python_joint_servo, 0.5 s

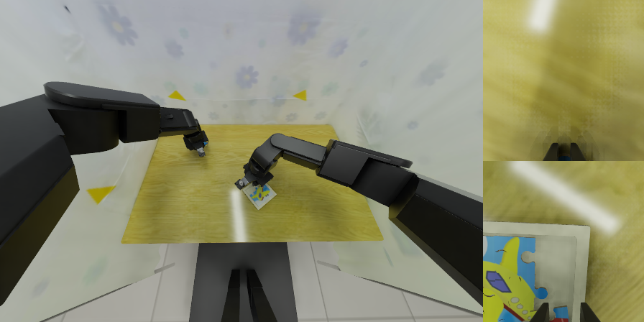R joints -44 20 75 -84 -30 68 59, 418 -30 60, -13 15 -98, 76 65 0, 17. L joints 67 -23 -113 54 -40 -44 30, 615 229 14, 1 0 -100, -45 90 -1, 6. Torso joints 40. Base. Camera 218 25 596, 49 -1 -87, 0 -100 1
right.servo_j([-0.770, 0.344, 1.310, -1.461, -0.518, 1.193, 1.033])
right.gripper.move(0.017)
left.servo_j([1.170, -0.393, -1.968, 0.946, -0.700, -0.772, 0.525])
left.gripper.move(0.006)
torso.move(0.040)
base.move(0.000, 0.000, 0.000)

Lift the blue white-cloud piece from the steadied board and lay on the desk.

right.servo_j([-0.776, 0.347, 1.310, -1.468, -0.519, 1.192, 1.030])
right.gripper.move(0.018)
left.servo_j([1.165, -0.390, -1.967, 0.942, -0.702, -0.772, 0.525])
left.gripper.move(0.003)
